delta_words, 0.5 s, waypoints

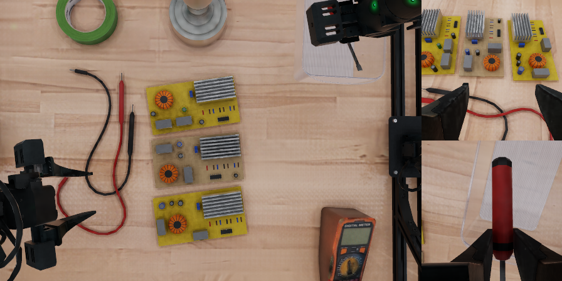R 239 528 194, -5 100 7, 98 4 18, 17. L -182 543 -69, 73 68 8, 12 0 -99, 57. Camera 704, 4 100 3, 100 -4 0

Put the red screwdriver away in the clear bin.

R right 33 down 14 away 52 tipnear 2 cw 11 tipright 2 close 17 L right 0 tipaway 0 open 1
